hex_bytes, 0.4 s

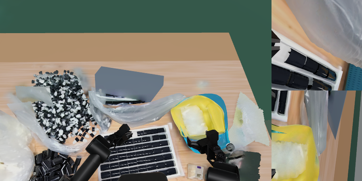R 354 998 299, -24 57 79, 96 1 29, 107. L -15 1201 356, 59 69 43, 59 0 -81, 6. Camera 1251, 2 87 50, 100 -2 0

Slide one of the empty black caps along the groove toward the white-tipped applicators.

8008008008008008000008137DD7BE800800800F29
